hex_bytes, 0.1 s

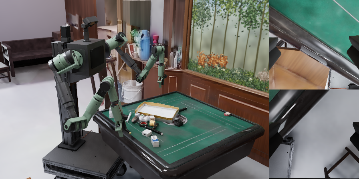R -67 769 1356, 23 97 -2, -17 2 -98, 75. L 237 758 2163, 2 100 -5, -32 -4 -95, 75. Camera 866, 0 34 94, 100 0 0

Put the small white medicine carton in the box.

88771C8308A37CC68E18C8038037FF800800800000
